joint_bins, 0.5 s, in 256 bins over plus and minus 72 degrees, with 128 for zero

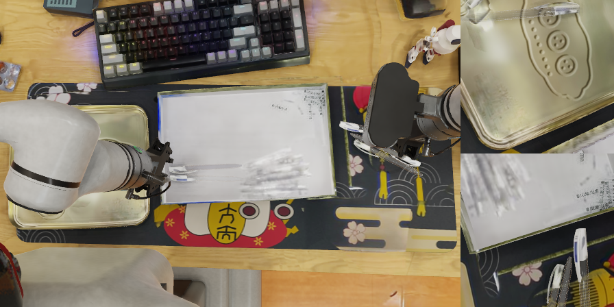R joints 9 60 -101 -87 -104 -84 108, 243 -451 64, 0 0 -100, 98 -21 0, 8. L joints -98 -106 152 92 -78 -69 -181, 191 -63 59, 6 -9 -99, 93 -36 9, 21. Camera 149 -202 714, 10 4 -99, 0 -100 -4

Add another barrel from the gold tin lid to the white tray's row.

128 129 126 117 126 126 138 0 136 143 135 138 128 129 155 95
